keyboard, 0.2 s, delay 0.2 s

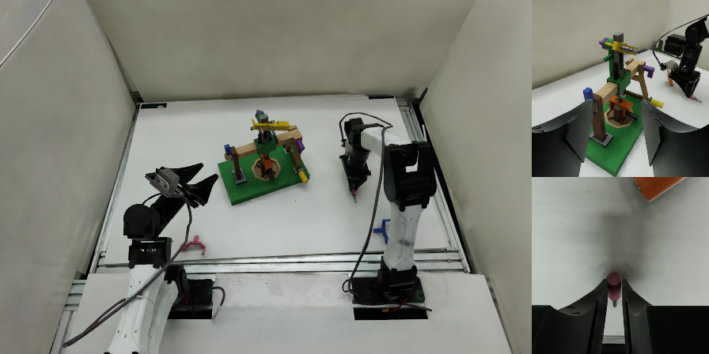R 278 947 545, 1 100 0, 100 -1 8, 13. L -176 660 429, 61 -24 76, 78 -1 -62, 50. Camera 964, -2 85 53, 100 3 0

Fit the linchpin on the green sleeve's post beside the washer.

R> a11 r25 w10 i6 e1 j4 x13
